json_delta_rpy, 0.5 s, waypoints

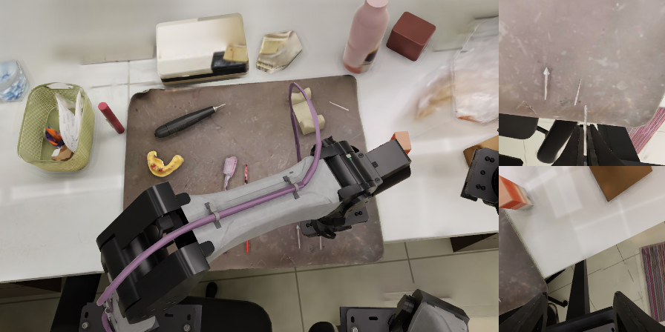R 199 -318 214, 23 -8 -97, -34 -94 0, 46. L 177 -95 100, 2 -3 -100, 23 -97 4, 2. Camera -3 -5 861, 34 5 -94, 2 -100 -5

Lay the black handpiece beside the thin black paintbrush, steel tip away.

{"right": {"position": {"x": 0.0, "y": 0.2, "z": 0.0}, "rotation": {"roll": 0.0, "pitch": -0.1, "yaw": 0.0}}, "left": {"position": {"x": -14.5, "y": -30.4, "z": -77.4}, "rotation": {"roll": 2.1, "pitch": 1.7, "yaw": -12.2}, "grip": 0.01}}
